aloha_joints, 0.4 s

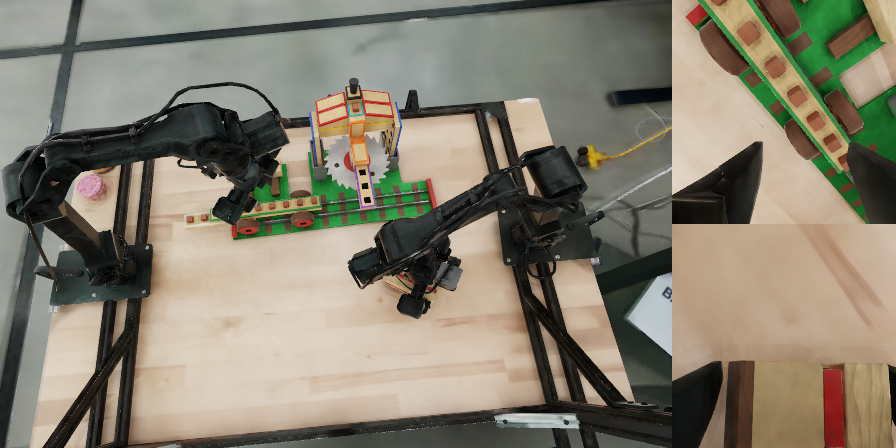R joints 11 112 70 -70 -19 -142, -101 -226 41, -26 -42 -87, -86 52 0, 79. L joints 18 100 85 -66 0 -128, 105 117 155, 5 -16 -99, 83 -55 13, 45. Camera -261 -15 890, 36 -2 -93, -9 -100 -2
[0.320, 1.752, 1.487, -1.158, -0.007, -2.240, 0.56, 0.187, 1.963, 1.224, -1.228, -0.327, -2.477, 0.99]

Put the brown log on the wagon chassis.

[0.311, 1.362, 1.177, -1.034, -0.022, -1.466, 0.57, 0.195, 1.967, 1.192, -1.189, -0.331, -2.465, 0.35]
